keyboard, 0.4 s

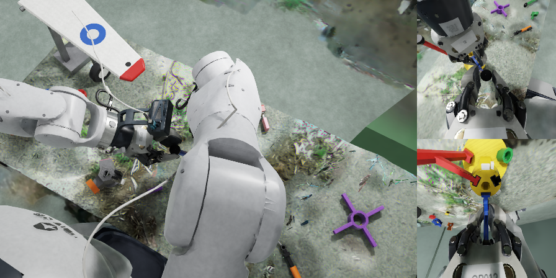R -21 841 289, -17 98 -13, 48 -3 -88, 7. L -70 788 262, 83 55 -8, -6 -5 -100, 25. Camera 956, 0 94 34, 100 0 0

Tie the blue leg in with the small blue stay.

R> f5 s1 x7 L> x25
